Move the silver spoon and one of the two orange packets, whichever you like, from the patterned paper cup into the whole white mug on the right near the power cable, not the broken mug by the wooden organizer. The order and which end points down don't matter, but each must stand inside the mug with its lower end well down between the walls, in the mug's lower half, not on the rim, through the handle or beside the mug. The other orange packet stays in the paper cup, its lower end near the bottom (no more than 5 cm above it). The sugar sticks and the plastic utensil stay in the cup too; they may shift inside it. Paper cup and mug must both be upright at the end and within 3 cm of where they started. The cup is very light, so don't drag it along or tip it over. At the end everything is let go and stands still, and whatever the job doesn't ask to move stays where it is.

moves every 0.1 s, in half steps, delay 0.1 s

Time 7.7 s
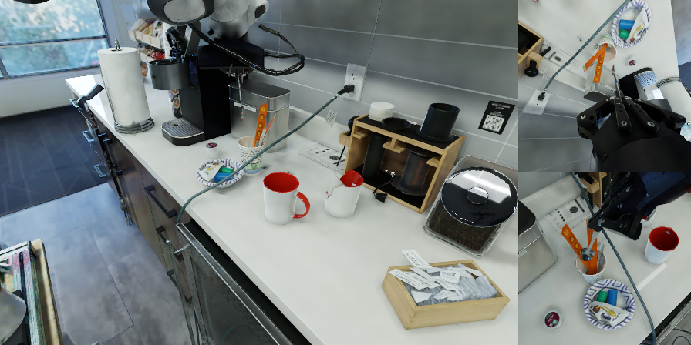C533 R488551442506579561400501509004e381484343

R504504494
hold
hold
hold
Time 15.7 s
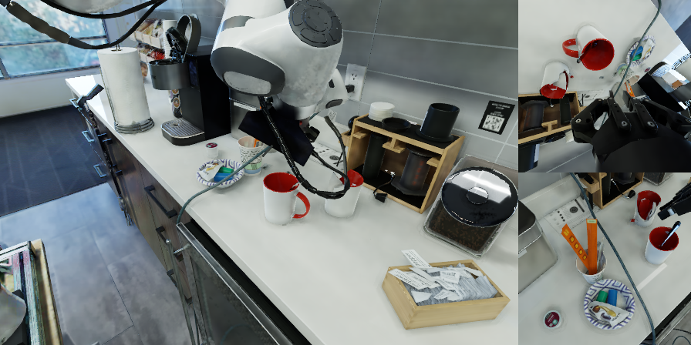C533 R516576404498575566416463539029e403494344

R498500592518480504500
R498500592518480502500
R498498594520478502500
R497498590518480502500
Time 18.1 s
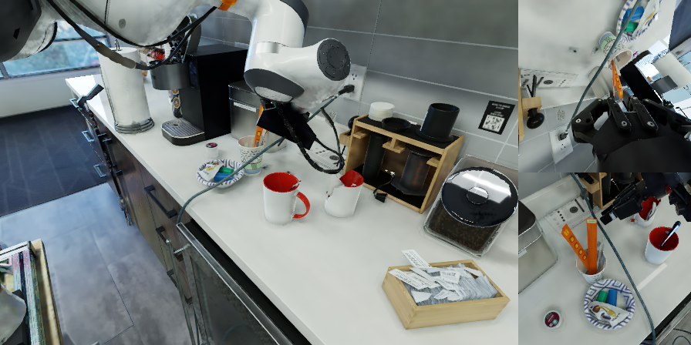C533 R512575439479558579411456509029e415507352

hold
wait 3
R493514522500498500500
R485530543500494500500
R480544564
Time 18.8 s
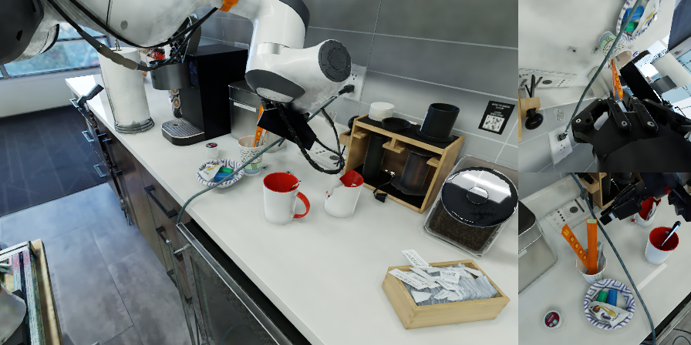C533 R512576440478557579411456507029e416508353

R479554579
R489542561
R500526538
R508510516
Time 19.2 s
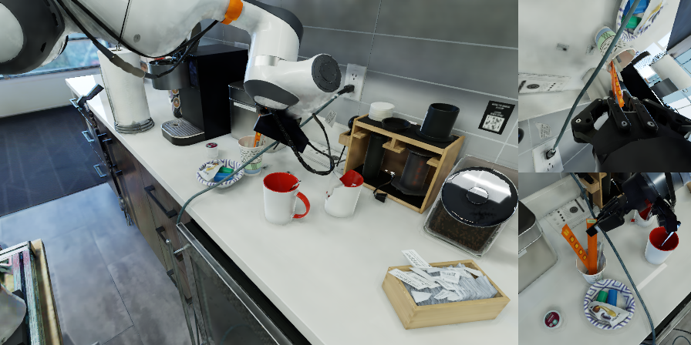C533 R508583449474557578411454504029e417511356

R511500507501504496500
R510500505501504496500
R510502503
R506500500499504498472
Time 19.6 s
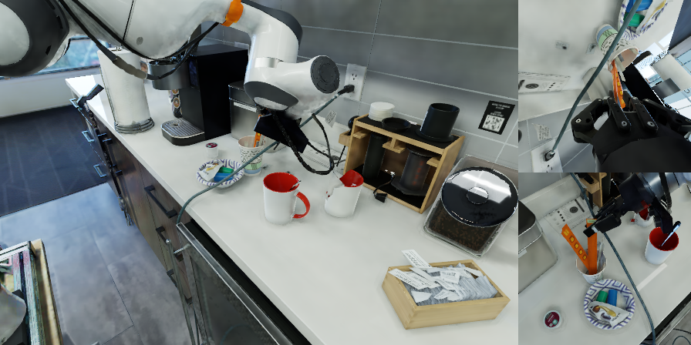C533 R509583450476557578411455505029e417511356

R502498499499502498472
R500498500500502500475
R497498499500502500485
R497498499500502500493
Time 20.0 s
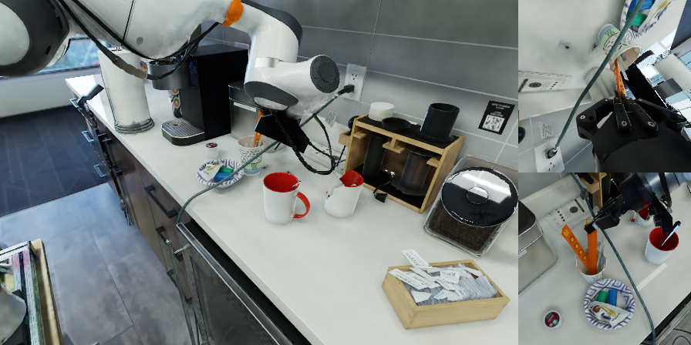C533 R510583449477557579410456506007e417511356

R496498499500500500493
R496470499500500500493
R496444499
R496400499
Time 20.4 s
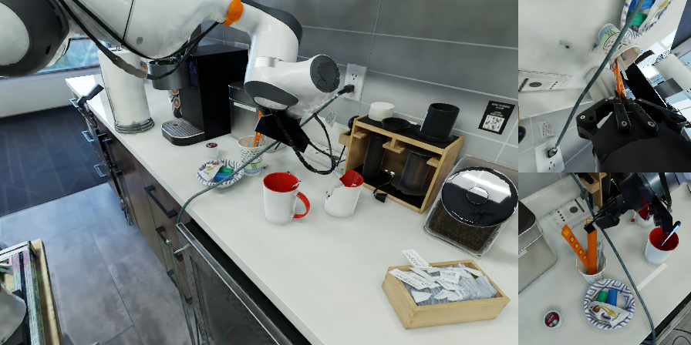C533 R510582450477557579410456506007e417511356

R492366496499502503493
R488346489498506505493
R485342482494508506493
R482350479492508507493
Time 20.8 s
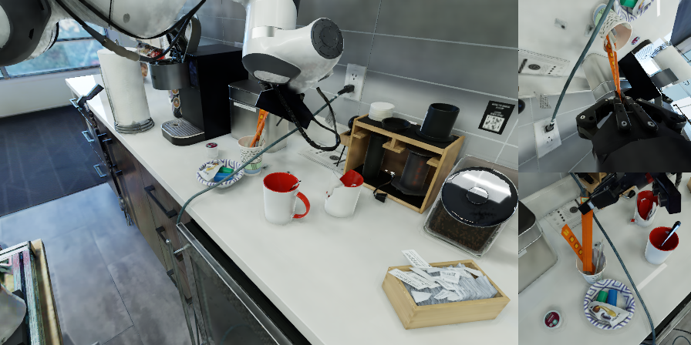C533 R512563451480555581409458507007e414507355

R481358477492510507493
R483408481492506507493
R485456482492502507493
R486494484492500507493
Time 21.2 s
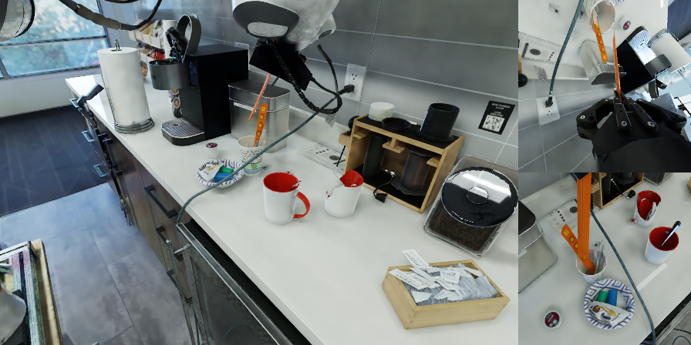C533 R511541450485555582410459511007e410502352

R489512487492500507493
R489514487492500507493
R489514487492500507493
R490510489494498506493
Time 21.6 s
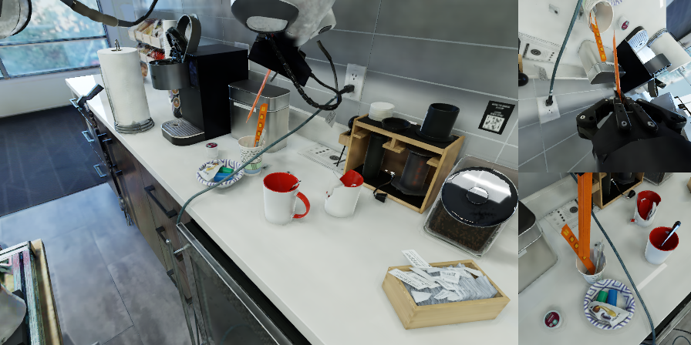C533 R511541449484556581410458512007e409501351

R493506492496500506493
R497502497
hold
hold
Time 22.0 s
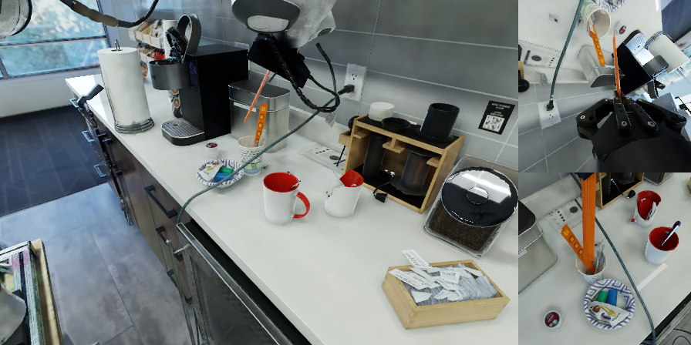C533 R510542448483557580411455513007e409501351

hold
hold
R509498476499504498493
R517500452499508498493
R525498426499514498493
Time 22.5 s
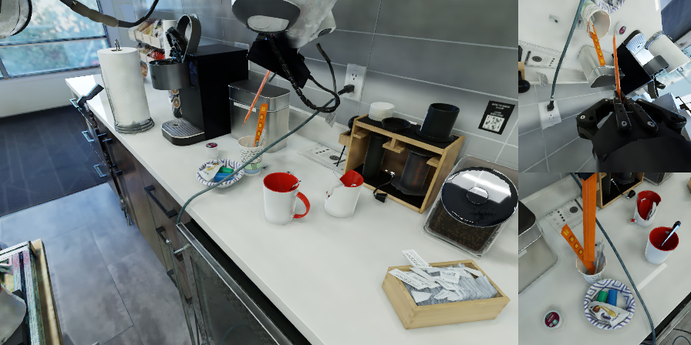C533 R511543446483558580412455514007e409501350

R528498410501518497493
R526496404501518496493
R524496405501518496493
R524496409502518493493
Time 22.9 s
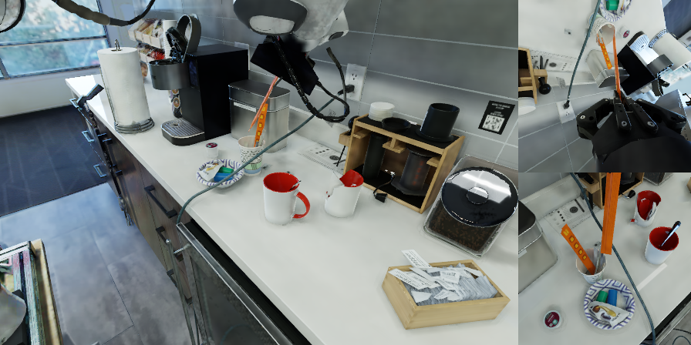C533 R516543434488558580413455521007e408499347

R523498412501518491493
R523500412501518491493
R523500412501518491493
R524500411501518491493
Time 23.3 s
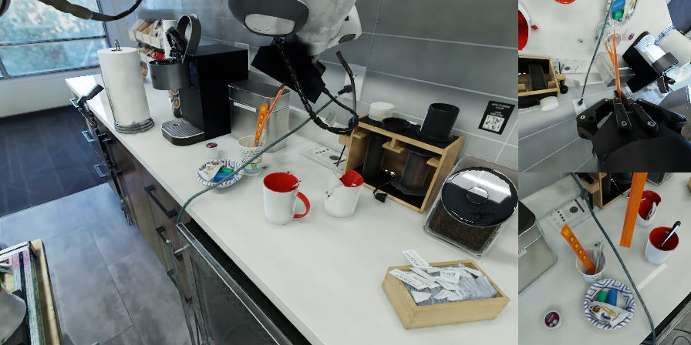C533 R520543421496559580415455529007e406496343

R524498411501518491493
R526498411503518490493
R526498411503518490493
R526496411503518490493
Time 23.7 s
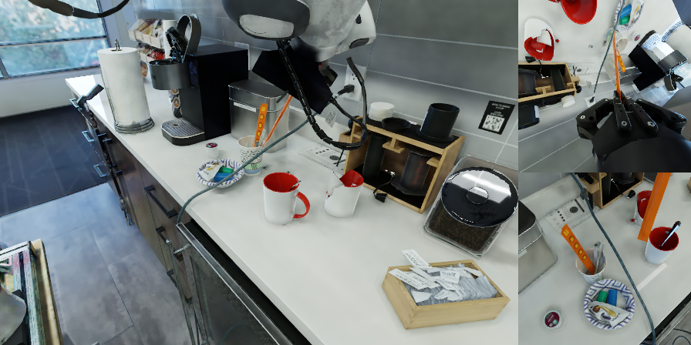C533 R525543406504560580418456538007e404494339

R527496412503518490493
R528500414503518490493
R526504417503520490493
R521526427503518490493
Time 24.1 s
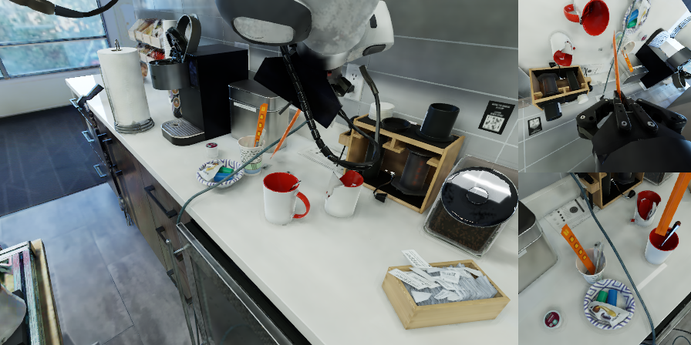C533 R529544394511561578421457545007e403493336

R515544440505516490493
R505562465505510490493
R497576484505508490493
R489580499505504490493
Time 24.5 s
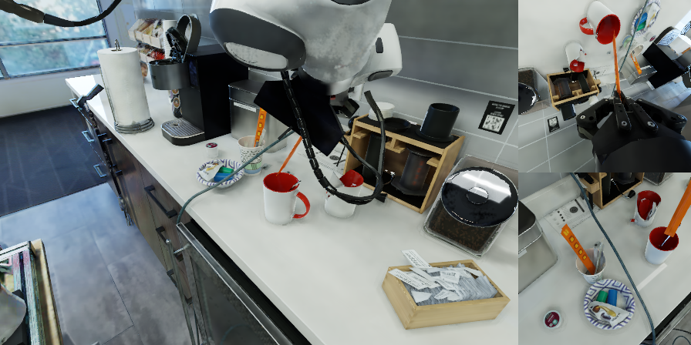C533 R532552385517561577424458550007e402492335

R488582508503504490493
R489576512503502490493
R492568513503502490493
R498556511503504490493
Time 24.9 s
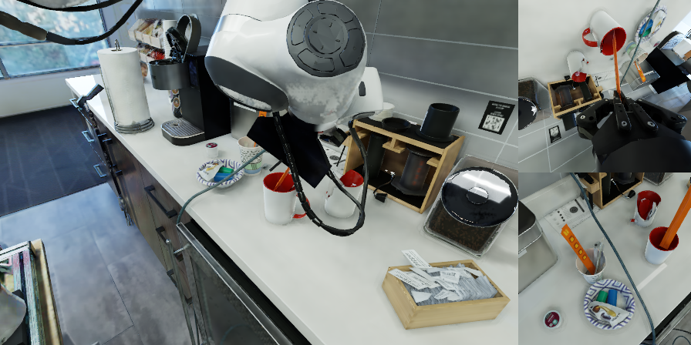C533 R528566385517561578424457550007e402493335

R503536508503504490493
R506528506503504490493
R506524506503504490493
R508524506501504491493
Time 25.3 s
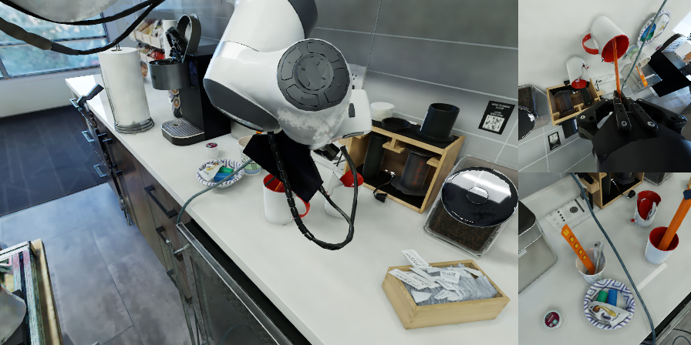C533 R527572386517560578425457550007e403493336

R508524506501502491493
R510522505501502491493
R510520505503504490493
R510518505503504490494
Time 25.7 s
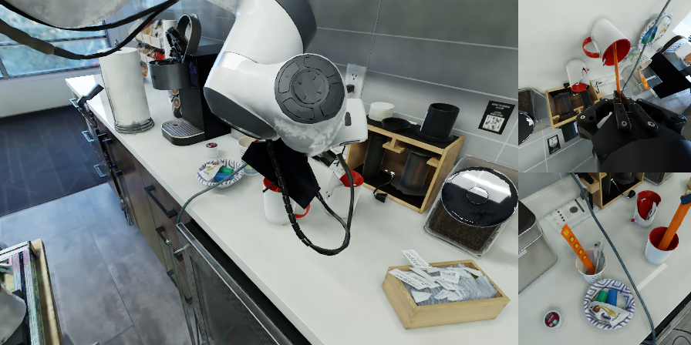C533 R527575387517561578425457550007e403493336

R510518505501504491493
R510512503501504491493
R511508502501502491493
R511504502501502491493
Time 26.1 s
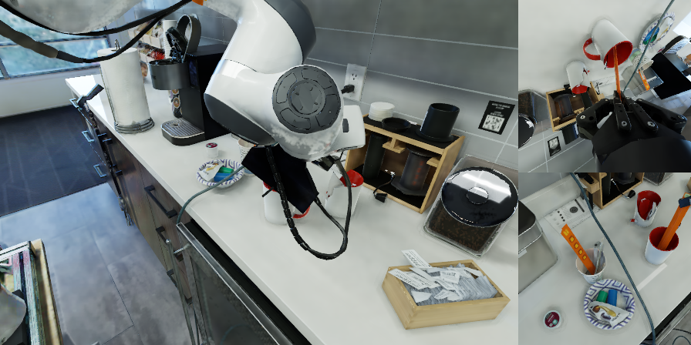C533 R526577387517560578425457550007e404494336

R511502502501502491493
R511500502501504491493
R511500502501504491493
R509502501502502493493
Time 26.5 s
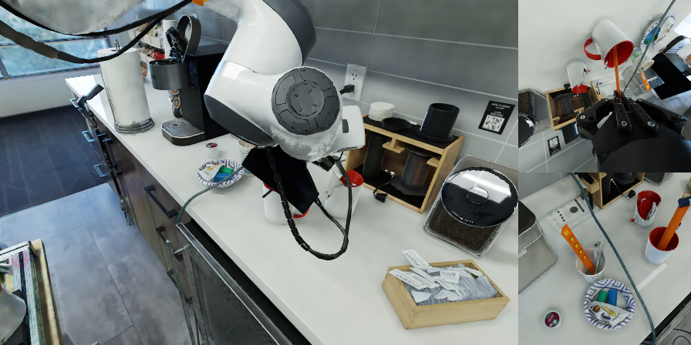C533 R527578387518560578424458550007e404494336

R504502501
hold
hold
hold
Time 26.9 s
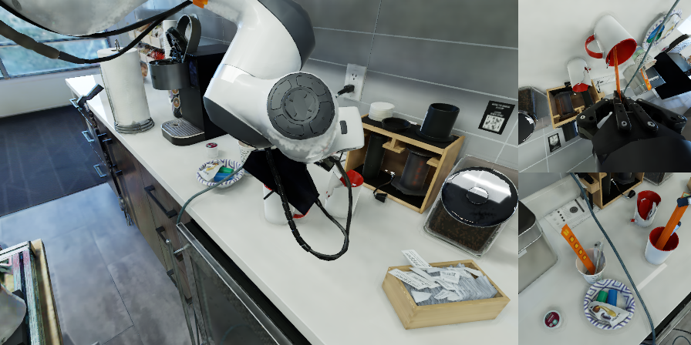C533 R528578388520559578424459550007e404494336

hold
hold
R499498498500500500533
R499498498500500500533
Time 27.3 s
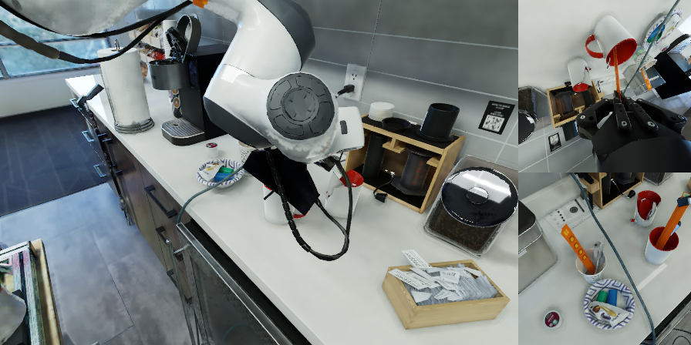C533 R528578387520559578424460550009e404494336

R495484485500500500538
R492468471500500500528
R485442457500500500532
R478418448500498500523
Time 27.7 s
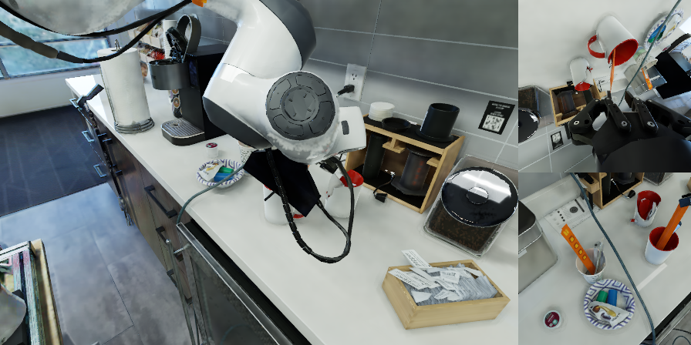C533 R529577385522559578424460551043e403493336

R471394453501496502540
R469380460499496504531
R472410474498498507527
R478444486499498509521
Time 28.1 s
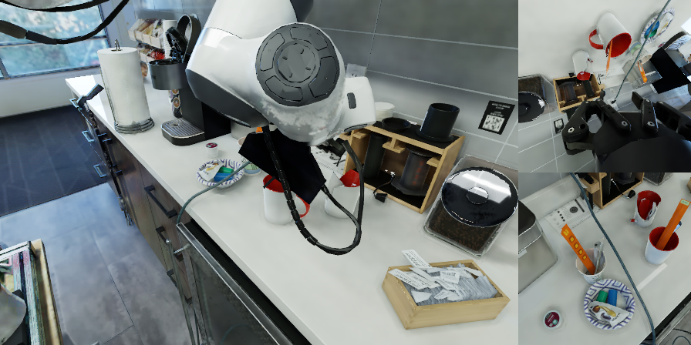C533 R528563379523557578422462551073e398490333

R483478493497498510511
R486500496498498511500
R488504496497498510500
R488504496497498510500
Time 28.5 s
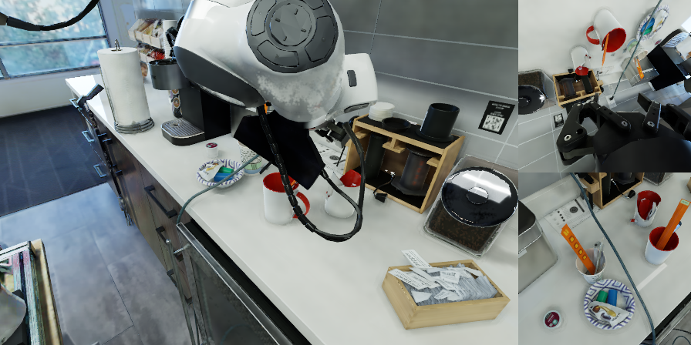C533 R526558378523558578423462551088e395489332

R492502494496498508500
R497498497
R500494500
R503494501
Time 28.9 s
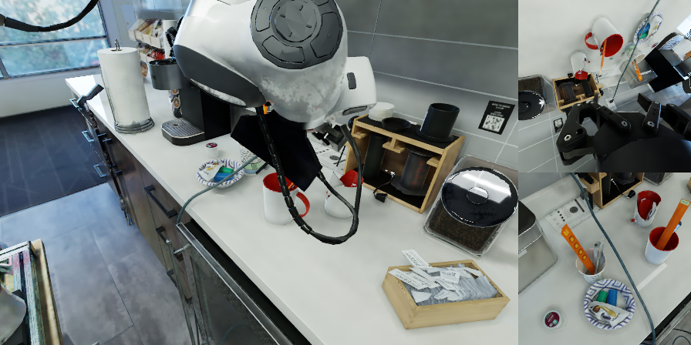C533 R525558377521559578424460551088e395489332

R503496501
hold
hold
hold
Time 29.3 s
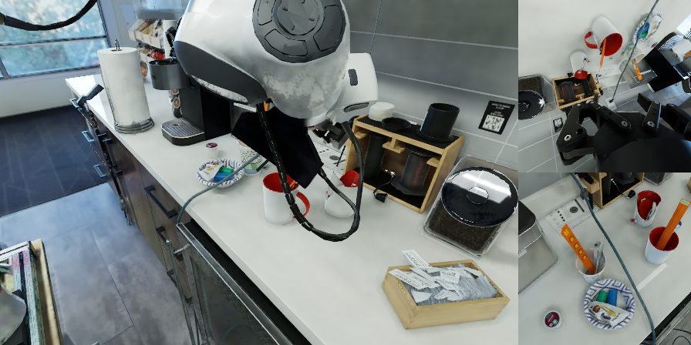C533 R525558378520559578424460551088e395489332

hold
hold
hold
hold
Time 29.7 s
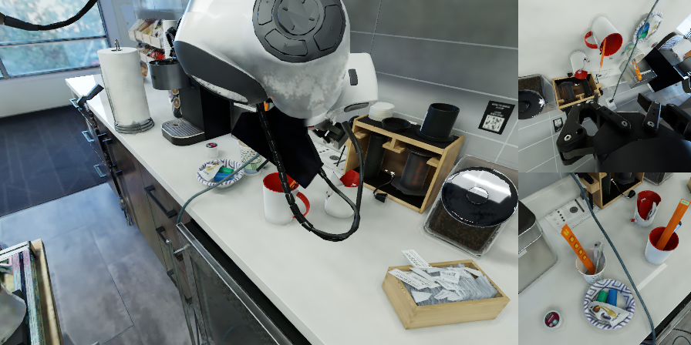C533 R525558378520559578424460551088e395489332

hold
hold
hold
hold
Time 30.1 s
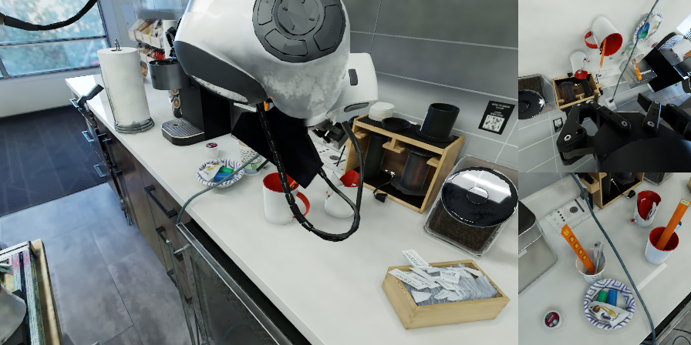C533 R525558378520559578424460551088e395489332

hold
hold
hold
hold
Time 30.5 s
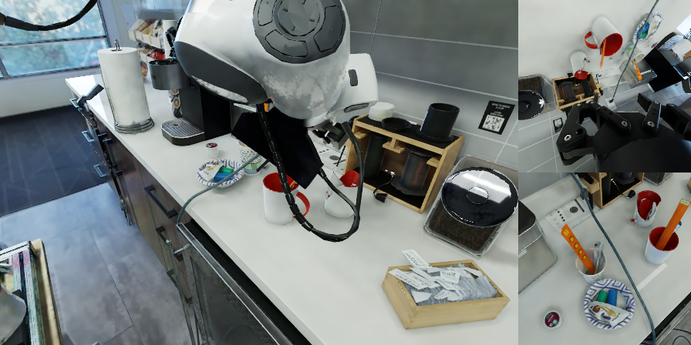C533 R525558378520560578424460551088e396489332

done
